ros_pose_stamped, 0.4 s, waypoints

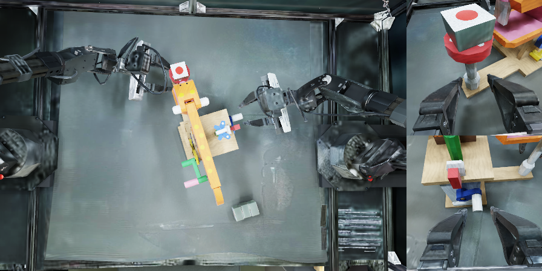R 108 -143 94, -23 75 -62, 96 27 -3, 36. L 204 50 63, -12 -90 -43, -99 14 0, 40. Camera 10 10 846, 5 -6 -100, 1 -100 6
right_pose: {position: {x: 0.1083, y: -0.1429, z: 0.0945}, orientation: {x: -0.550, y: -0.712, z: -0.255, w: 0.355}}
right_gripper: {position: 0.0361}
left_pose: {position: {x: 0.2039, y: 0.0505, z: 0.0635}, orientation: {x: 0.555, y: -0.637, z: 0.353, w: 0.403}}
left_gripper: {position: 0.0401}

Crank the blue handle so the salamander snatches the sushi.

right_pose: {position: {x: 0.1036, y: -0.1326, z: 0.0887}, orientation: {x: -0.543, y: -0.716, z: -0.256, w: 0.356}}
right_gripper: {position: 0.0358}
left_pose: {position: {x: 0.2069, y: 0.0370, z: 0.0634}, orientation: {x: 0.551, y: -0.638, z: 0.359, w: 0.401}}
left_gripper: {position: 0.0402}
